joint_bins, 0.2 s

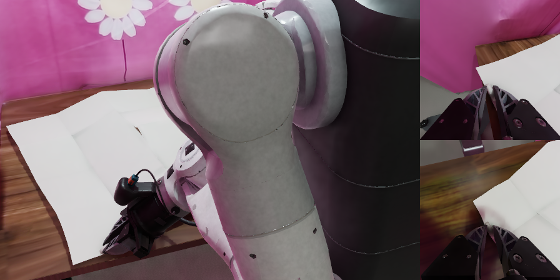R joints -22 -79 3 -44 0 -40 84, 428 -44 22, -36 13 -92, 32 95 1, 11. L joints 120 -99 -85 -120 -31 10 78, 227 320 24, 20 70 -69, 96 -27 1, 13. Camera -393 335 704, 76 -24 -60, -30 -95 0

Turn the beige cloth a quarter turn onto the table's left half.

129 125 128 134 128 123 128 0 126 126 129 130 130 126 131 0
